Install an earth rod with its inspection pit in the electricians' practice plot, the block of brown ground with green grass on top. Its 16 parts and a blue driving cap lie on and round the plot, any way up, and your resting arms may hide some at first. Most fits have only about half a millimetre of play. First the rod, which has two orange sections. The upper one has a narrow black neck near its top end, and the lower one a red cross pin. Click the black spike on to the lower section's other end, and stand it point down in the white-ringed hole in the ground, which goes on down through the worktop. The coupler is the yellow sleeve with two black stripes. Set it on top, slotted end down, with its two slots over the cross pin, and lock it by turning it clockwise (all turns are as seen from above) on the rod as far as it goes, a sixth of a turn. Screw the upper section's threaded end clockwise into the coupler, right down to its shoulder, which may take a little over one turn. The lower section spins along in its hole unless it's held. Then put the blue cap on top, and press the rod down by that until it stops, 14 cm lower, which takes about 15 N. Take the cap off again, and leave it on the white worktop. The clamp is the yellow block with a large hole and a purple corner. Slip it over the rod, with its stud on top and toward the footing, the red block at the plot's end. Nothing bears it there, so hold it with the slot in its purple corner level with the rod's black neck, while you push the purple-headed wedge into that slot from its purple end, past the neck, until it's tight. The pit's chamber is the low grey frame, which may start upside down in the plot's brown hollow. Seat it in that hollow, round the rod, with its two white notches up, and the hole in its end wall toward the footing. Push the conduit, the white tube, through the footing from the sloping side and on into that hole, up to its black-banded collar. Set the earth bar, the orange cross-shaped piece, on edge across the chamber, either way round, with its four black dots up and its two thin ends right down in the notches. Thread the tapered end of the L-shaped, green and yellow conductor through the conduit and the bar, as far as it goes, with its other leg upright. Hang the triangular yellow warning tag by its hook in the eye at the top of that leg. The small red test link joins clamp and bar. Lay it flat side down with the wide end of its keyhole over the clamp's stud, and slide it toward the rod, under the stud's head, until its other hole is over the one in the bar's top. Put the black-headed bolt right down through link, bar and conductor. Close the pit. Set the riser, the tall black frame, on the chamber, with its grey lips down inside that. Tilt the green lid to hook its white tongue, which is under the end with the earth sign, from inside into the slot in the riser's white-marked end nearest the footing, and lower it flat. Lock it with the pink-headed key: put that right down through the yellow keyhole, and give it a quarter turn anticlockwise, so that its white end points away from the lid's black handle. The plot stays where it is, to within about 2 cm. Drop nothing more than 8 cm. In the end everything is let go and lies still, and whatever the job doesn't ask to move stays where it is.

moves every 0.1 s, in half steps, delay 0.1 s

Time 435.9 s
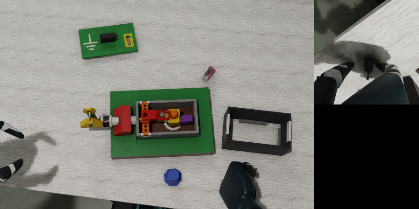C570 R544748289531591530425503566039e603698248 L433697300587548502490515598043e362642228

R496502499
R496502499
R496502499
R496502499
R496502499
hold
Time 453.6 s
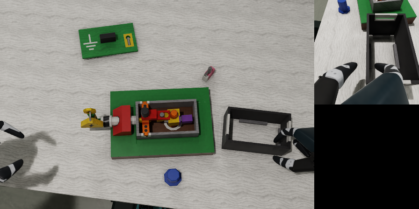C570 R562731311430571507509498600030e612701228 L433697300587548502490515598044e362642228

R498500500502498500474
R498500500502500500474
hold
hold
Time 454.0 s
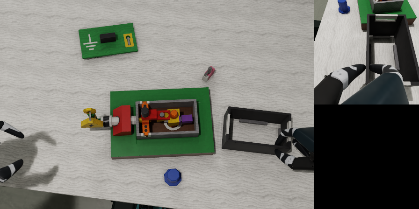C570 R562731311430571508508497600004e612701228 L433697300587548502490515598044e362642228

hold
hold
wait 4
R502474500
R502446502
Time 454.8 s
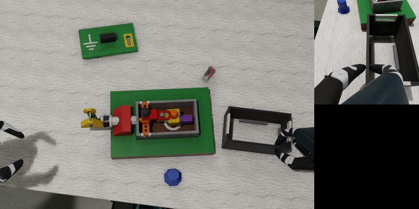C570 R562731311430571508509498600004e612701228 L433697300587548502490515598044e362642228

R500454502
R501466504
R500482502
R498490498
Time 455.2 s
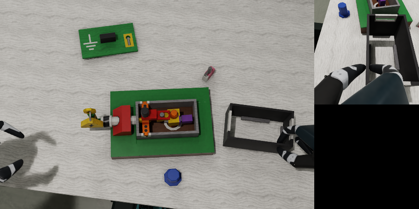C570 R562727311430571508510498599004e613699229 L433697300587548502490515598044e362642228

R498490498
R498490498
R500492500
R500494500
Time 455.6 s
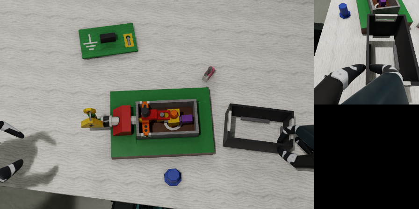C570 R562726311430571508509498600004e613699229 L433697300587548502490515598044e362642228

hold
hold
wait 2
R497492490502496498500
R495484480505494493500
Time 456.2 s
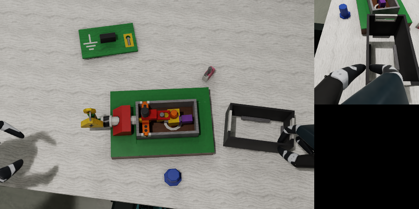C570 R562726311430571508509498600004e614698229 L433697300587548502490515598044e362642228

R493472465507488491500
R492468455507486489500
R480458444506482487500
R467448436507476489500
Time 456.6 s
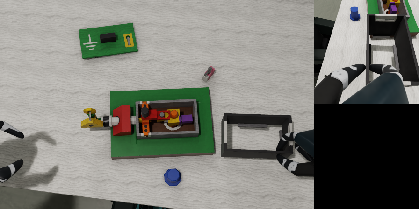C570 R559720304433575505499493600004e616695227 L433697300587548502490515598044e362642228

R445440453502476498500
R432434475499478504500
R419430497497482508500
R406432507496482513500
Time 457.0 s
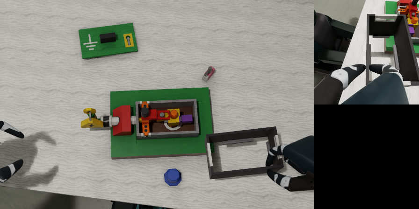C570 R549709295434575494485495599004e617689229 L433697300587548502490515598044e362642228

R399434516492486513500e469454585
R398436522489488512500e476392580
R416438534496494503500
R435434545503500496500
